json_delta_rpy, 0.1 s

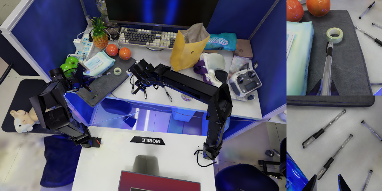R 307 52 139, 44 26 -86, 78 -59 22, 23. L 324 330 113, 67 -57 -47, -64 -77 3, 8. Camera -176 14 894, 47 3 -88, 9 -100 1

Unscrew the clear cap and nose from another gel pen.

{"right": {"position": {"x": -1.0, "y": 4.9, "z": -5.0}, "rotation": {"roll": 0.5, "pitch": 1.3, "yaw": -4.2}, "grip": 0.27}, "left": {"position": {"x": 0.3, "y": 1.7, "z": -1.0}, "rotation": {"roll": 0.2, "pitch": 0.1, "yaw": 0.4}, "grip": 0.00}}
